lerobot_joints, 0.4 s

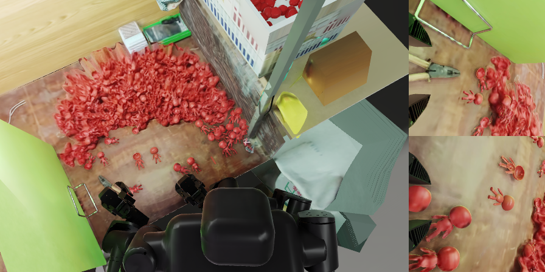R joints -17 -14 70 -120 -59 53 -60, 245 159 22, 52 46 -72, 66 -75 0, 48. L joints 62 22 23 -150 63 18 63, 208 452 84, 48 60 -64, 75 -66 -4, 66. Camera 66 59 1220, 31 0 -95, -4 -100 -1
{"right_j1.pos": -16.7, "right_j2.pos": -14.5, "right_j3.pos": 70.4, "right_j4.pos": -120.3, "right_j5.pos": -59.2, "right_j6.pos": 53.0, "right_j7.pos": -59.6, "right_grip.pos": 50, "left_j1.pos": 62.5, "left_j2.pos": 22.3, "left_j3.pos": 22.6, "left_j4.pos": -150.1, "left_j5.pos": 62.6, "left_j6.pos": 18.1, "left_j7.pos": 62.9, "left_grip.pos": 70}

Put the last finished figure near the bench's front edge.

{"right_j1.pos": -16.8, "right_j2.pos": -13.3, "right_j3.pos": 68.4, "right_j4.pos": -123.0, "right_j5.pos": -63.3, "right_j6.pos": 56.5, "right_j7.pos": -63.7, "right_grip.pos": 51, "left_j1.pos": 62.5, "left_j2.pos": 22.3, "left_j3.pos": 22.6, "left_j4.pos": -150.1, "left_j5.pos": 62.6, "left_j6.pos": 18.1, "left_j7.pos": 62.9, "left_grip.pos": 70}
